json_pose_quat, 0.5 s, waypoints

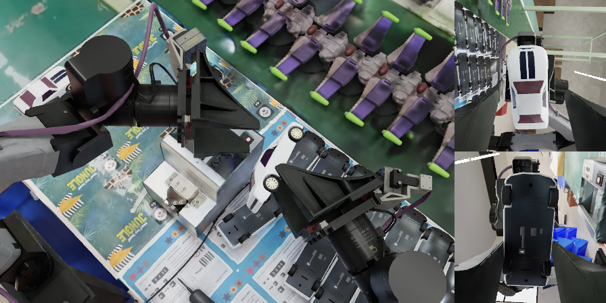R 337 68 244, 30 95 6, -5 8 -100, 52. L 348 145 253, 69 -71 -11, 5 -9 99, 73. Camera 150 -3 758, 29 27 -92, 68 -74 0
{"right": {"position": [0.337, 0.068, 0.244], "rotation": [0.724, -0.672, 0.130, -0.084], "gripper": 0.052}, "left": {"position": [0.348, 0.145, 0.253], "rotation": [0.616, 0.693, 0.270, 0.259], "gripper": 0.073}}

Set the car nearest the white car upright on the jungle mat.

{"right": {"gripper": 0.037}, "left": {"position": [0.358, 0.101, 0.244], "rotation": [0.612, 0.687, 0.301, 0.251], "gripper": 0.074}}
